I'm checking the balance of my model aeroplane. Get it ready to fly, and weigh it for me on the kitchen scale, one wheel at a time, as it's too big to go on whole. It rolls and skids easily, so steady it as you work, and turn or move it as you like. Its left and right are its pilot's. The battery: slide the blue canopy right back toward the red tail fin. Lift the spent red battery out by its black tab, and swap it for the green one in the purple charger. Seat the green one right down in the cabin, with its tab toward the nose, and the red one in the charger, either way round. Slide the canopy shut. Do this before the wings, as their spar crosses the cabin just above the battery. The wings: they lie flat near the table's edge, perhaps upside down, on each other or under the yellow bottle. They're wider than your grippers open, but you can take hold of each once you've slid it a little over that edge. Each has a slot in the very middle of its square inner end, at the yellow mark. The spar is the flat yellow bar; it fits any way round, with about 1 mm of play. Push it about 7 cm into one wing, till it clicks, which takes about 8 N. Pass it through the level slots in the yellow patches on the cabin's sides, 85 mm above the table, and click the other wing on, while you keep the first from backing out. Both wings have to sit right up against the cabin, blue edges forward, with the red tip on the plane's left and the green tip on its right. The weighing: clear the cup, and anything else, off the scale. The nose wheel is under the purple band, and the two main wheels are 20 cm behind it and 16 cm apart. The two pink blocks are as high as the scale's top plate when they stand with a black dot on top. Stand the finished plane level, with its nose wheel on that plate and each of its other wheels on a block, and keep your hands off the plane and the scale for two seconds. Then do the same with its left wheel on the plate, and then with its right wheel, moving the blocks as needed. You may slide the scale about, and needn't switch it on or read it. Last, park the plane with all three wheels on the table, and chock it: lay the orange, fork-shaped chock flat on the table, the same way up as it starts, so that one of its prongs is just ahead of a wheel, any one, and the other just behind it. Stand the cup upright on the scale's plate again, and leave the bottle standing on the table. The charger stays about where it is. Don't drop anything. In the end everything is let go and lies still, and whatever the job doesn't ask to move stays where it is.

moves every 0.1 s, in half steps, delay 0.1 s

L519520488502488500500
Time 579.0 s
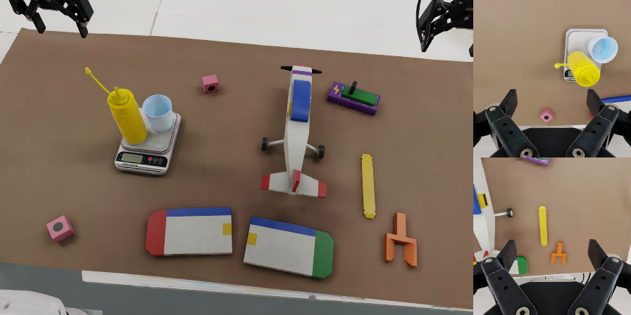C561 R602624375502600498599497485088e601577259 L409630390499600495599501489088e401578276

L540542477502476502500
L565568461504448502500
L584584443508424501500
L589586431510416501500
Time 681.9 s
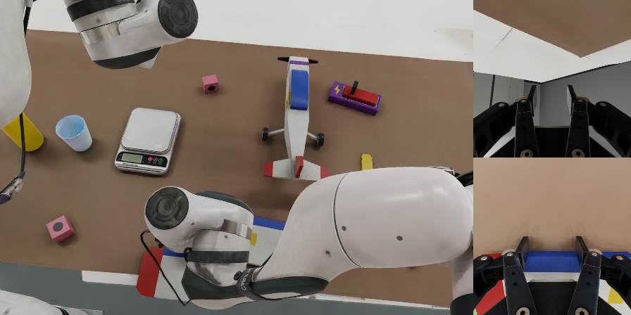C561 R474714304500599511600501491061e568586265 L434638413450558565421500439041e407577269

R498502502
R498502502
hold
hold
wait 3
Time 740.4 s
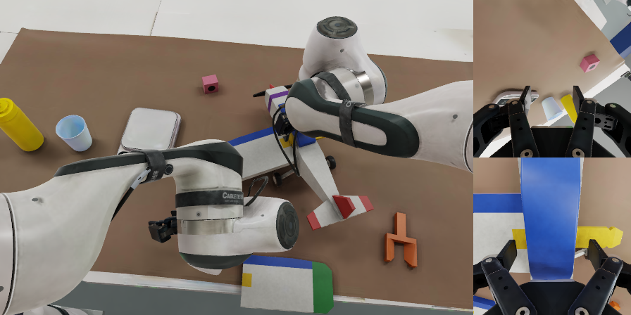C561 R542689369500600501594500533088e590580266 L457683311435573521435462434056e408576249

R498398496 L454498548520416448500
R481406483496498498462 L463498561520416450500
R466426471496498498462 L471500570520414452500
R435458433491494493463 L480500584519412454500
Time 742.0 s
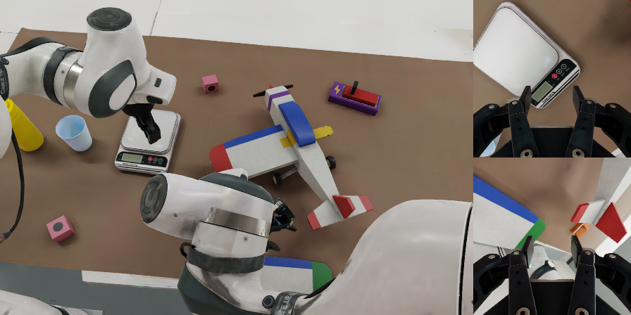C561 R528679291567572517550439562050e582576244 L446683365498600503557504418056e404576259

R557516379561432457500 L525502506494492494500
R550520398564426469500 L522504504494494494500
R545522412564424475500 L522504504494494494500
R536528427565420485500 L520504504494496496500
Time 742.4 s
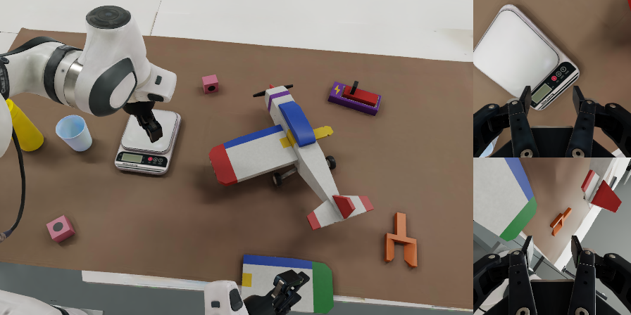C561 R535683271566546559515415550050e581576236 L447682366499600502559502419056e404576260

R527534434564418491500 L514506503494496498500
R514554443558414500500 L510504499
R504570448552414504500 L506502498
R493594462543418507500
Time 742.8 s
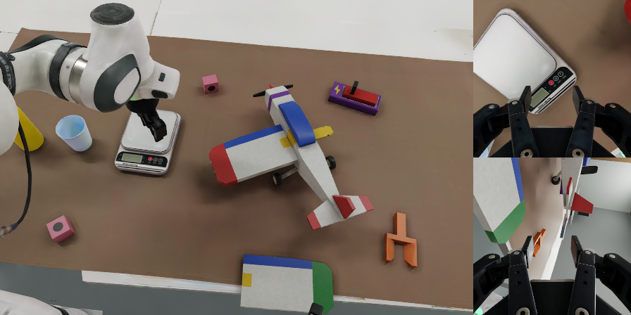C561 R540687262533519592499402521050e574579233 L449683366500600500560500420056e405576262

R488610471535422507500 L498496496
R483626489525436506500 L496496496
R480630506518448505500 L496496496
R481612514514466501500 L496496496
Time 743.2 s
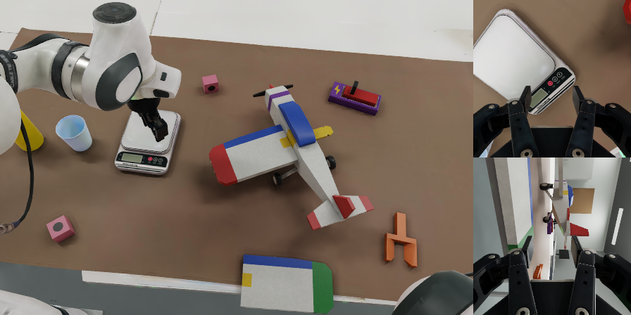C561 R539702260497505600500400505050e553590238 L449683366500600499560499420056e405576263

R481590515510478499500 L496496496
R483556507506488500500 L496496496
R480528498504494500500 L496496496
R479510494 L496496496
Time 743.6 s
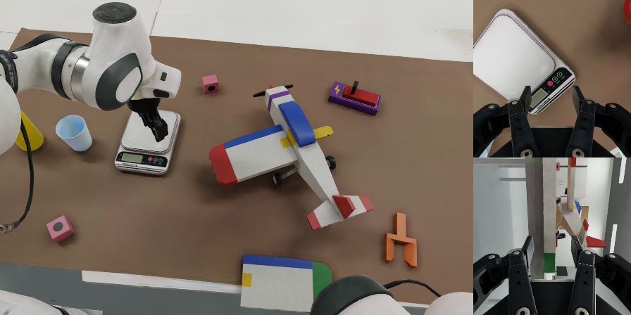C561 R539713263489502599499400502050e539603240 L449683366500600499560499420056e405576263

R479502492 L496498496
R481500493504496502500 L496498496
R481500493504496500500 L496500496
R486502495 L498502496
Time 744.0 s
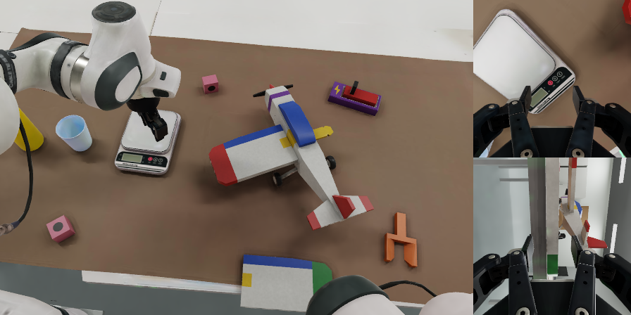C561 R538713263488502599500400502050e538604239 L449682366500600500560500420056e405576262

R490502497 L498504496
R496504498 L498504496
L498504498
R500504502
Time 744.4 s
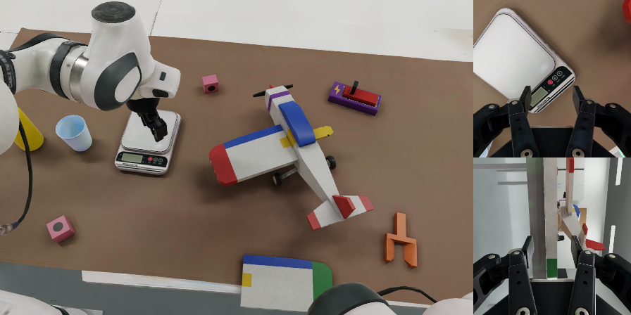C561 R537712262487500599501400501050e538604238 L449683366500600499561499420056e405576262

R502504502
hold
hold
hold
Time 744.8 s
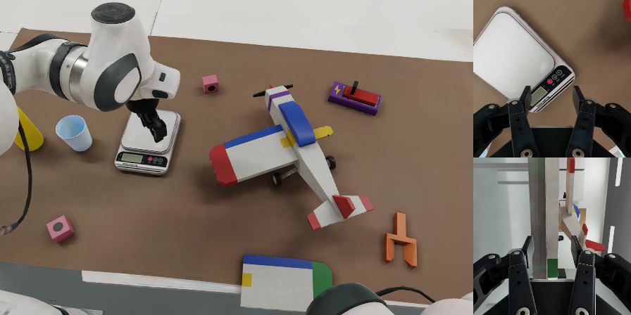C561 R537713262487500599499400500050e538604238 L448683366500600499561499420056e405576262

hold
hold
hold
hold
hold
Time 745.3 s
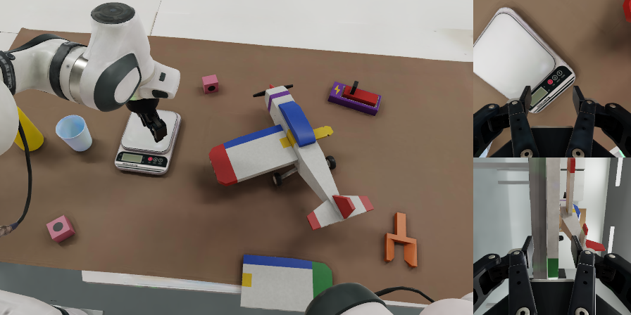C561 R537713262487500599499400500050e537605238 L449683366500600500561500420056e405576262

R498500522
R495500544
R495500561
R497498568
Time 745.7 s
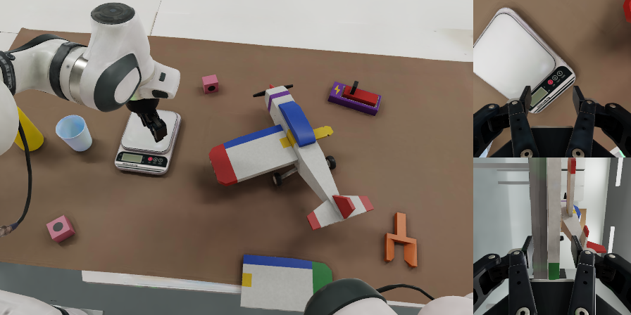C561 R535714266487500599499400500050e537605240 L449683366500600500561500420056e405576262

R503496562
R504492550
R504490532
R503488516
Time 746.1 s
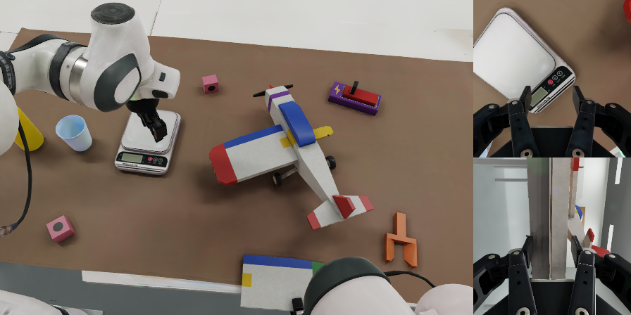C561 R535715274489499599499400499050e538605245 L449683366500600500561500420056e405576262

R503488508
R500488506
R502488504
R502488504
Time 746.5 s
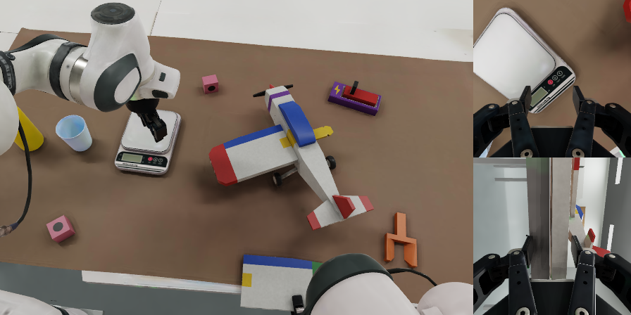C561 R535715274489500599499400500050e538604245 L449683366500600500561500420056e405576262

R500486504498496502460
R498486504500496502460
R496490500500498502460
R496494498500498502467
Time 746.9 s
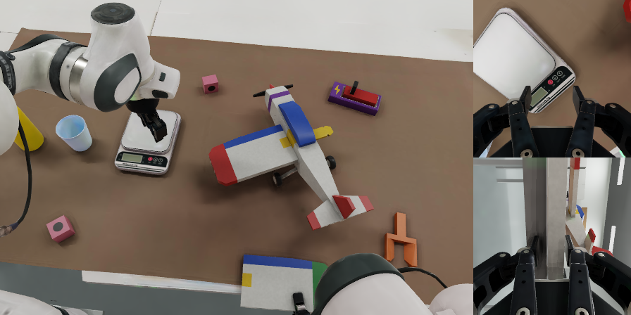C561 R536713275488501599499400501018e540602244 L449683366500600500561500420056e405576262

R498502496500498502482
R500504496500500500484
R500504498502500500484
R502504500502502500484
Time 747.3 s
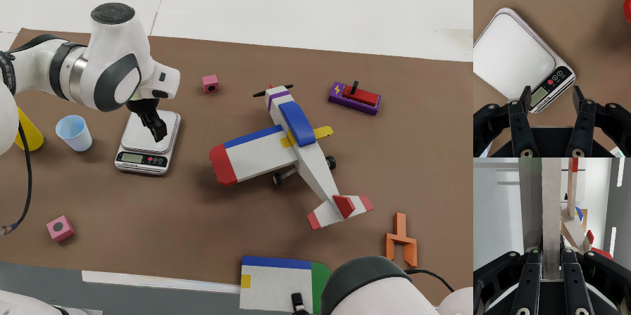C561 R535712275486501599500400501017e542600243 L449683366500600500561500420056e405576262

R502504502
R502504500
R502504498
R500504498
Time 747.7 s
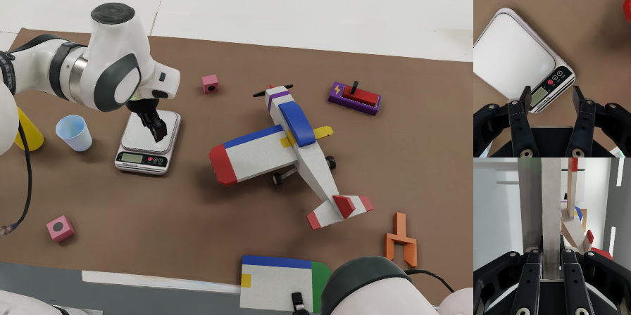C561 R535713275487501599499400501017e541600243 L449683366500600500560500420056e405576262

R500504498
R500504498
hold
hold
hold
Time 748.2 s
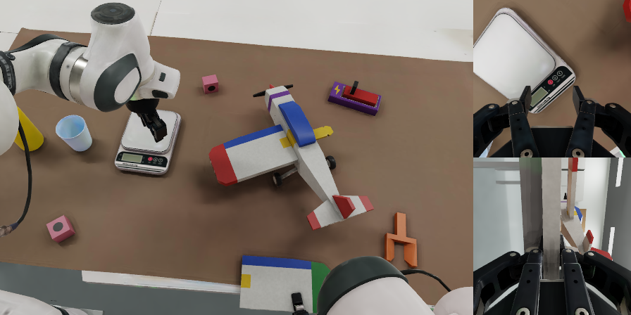C561 R535713275487500599499400500017e541601244 L449683366500600500560500420056e405576262

hold
hold
hold
hold
R502478496 L527506484500506500485
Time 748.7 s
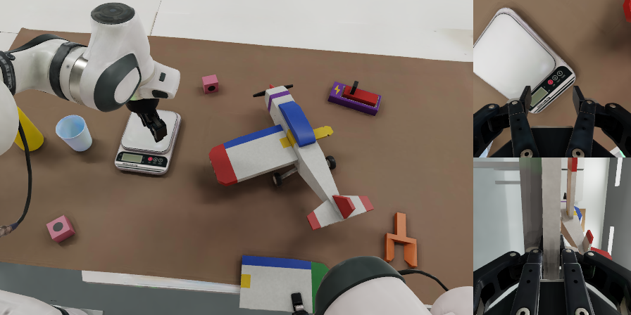C561 R535713275487500599500400500017e540602244 L449683366500600500560500420056e405576262

R501454492 L552510466500510500485
R506424498498504500490 L597520436500526500486
R512394503498506500490 L636526411500540500500
R530350528498516500490 L647528402500544500500
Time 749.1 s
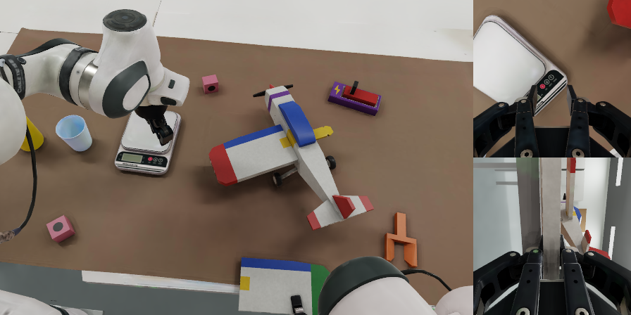C561 R534709273488501599500400501017e547596242 L458685360499600500552500414041e406576261

R546316549500524502490 L641528405500542498500
R567290565502540504490 L607532430500530498500
R580272576504552506490e904402308 L577536452498518498500
R598268579505570508490e857454324 L544548475498508498500
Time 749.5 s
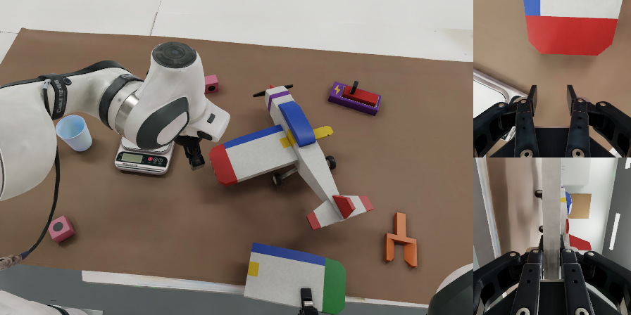C561 R540690277506504600499400504017e575581234 L476688347499600501535501406041e408576260

R610274574503584512490e784494358 L525556490
R618306567499596514490 L516544497
R619342557495602514490 L512530497
R614378547493608513490 L512514499
